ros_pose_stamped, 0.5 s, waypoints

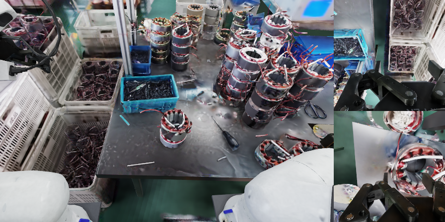R 195 -667 124, 0 0 -100, -14 99 0, 67. L 349 356 383, 45 -3 -89, -1 100 -4, 88. Camera -105 -1 719, 65 -6 -76, -6 -100 3
right_pose: {position: {x: 0.1946, y: -0.6667, z: 0.1235}, orientation: {x: -0.069, y: 0.998, z: -0.001, w: 0.002}}
right_gripper: {position: 0.0674}
left_pose: {position: {x: 0.3487, y: 0.3560, z: 0.3828}, orientation: {x: -0.007, y: 0.973, z: -0.017, w: 0.231}}
left_gripper: {position: 0.0884}

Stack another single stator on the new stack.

right_pose: {position: {x: 0.1972, y: -0.6668, z: 0.0398}, orientation: {x: -0.067, y: 0.998, z: 0.000, w: 0.004}}
right_gripper: {position: 0.0681}
